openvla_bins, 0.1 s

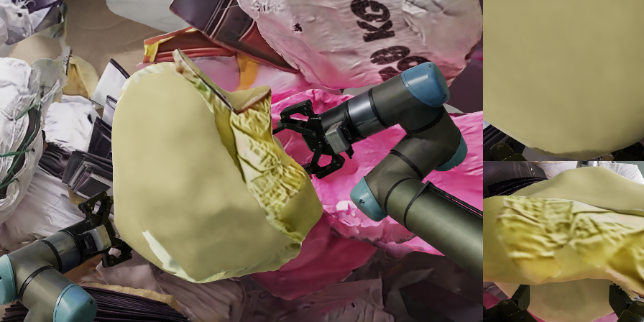R 79 -15 984, -76 35 54, -52 -83 -20, 88. L -239 123 1082, 53 -26 80, 36 93 6, 88. Camera 1240, -1 -8 -100

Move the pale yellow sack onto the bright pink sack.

133 128 128 129 129 129 255 132 127 128 128 127 129 255
